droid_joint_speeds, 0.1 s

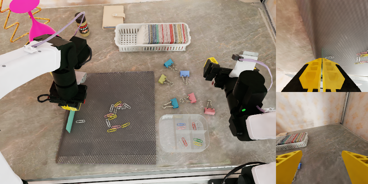R joints 4 89 14 60 11 10, 365 -309 107, 96 -12 -25, -15 -98 -12, 93. L joints -21 109 74 -67 -2 -16, 268 189 48, -17 11 -98, -15 -99 -8, 1. Camera -21 -11 703, 45 -1 -89, -5 -100 -1

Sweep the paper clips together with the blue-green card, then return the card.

[0.00, 0.00, 0.00, 0.00, 0.00, 0.00, 0.00, -0.09, 0.04, 0.06, -0.01, 0.07, -0.07, 1.00]
